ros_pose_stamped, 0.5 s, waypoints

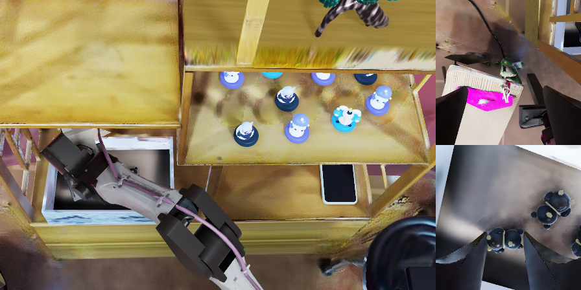R 345 155 24, 49 17 -86, 35 -94 1, 41. L 280 391 308, 45 -4 -89, -3 -100 3, 87. Camera -110 -6 1166, 43 -10 -90, -3 -100 9
right_pose: {position: {x: 0.3450, y: 0.1553, z: 0.0239}, orientation: {x: -0.948, y: -0.172, z: -0.265, w: 0.042}}
right_gripper: {position: 0.0414}
left_pose: {position: {x: 0.2798, y: 0.3906, z: 0.3081}, orientation: {x: 0.972, y: -0.010, z: 0.233, w: 0.016}}
left_gripper: {position: 0.0870}

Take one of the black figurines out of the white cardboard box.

right_pose: {position: {x: 0.3323, y: 0.1444, z: 0.0683}, orientation: {x: -0.939, y: -0.171, z: -0.290, w: 0.064}}
right_gripper: {position: 0.0238}
left_pose: {position: {x: 0.2799, y: 0.3906, z: 0.3082}, orientation: {x: 0.972, y: -0.010, z: 0.234, w: 0.016}}
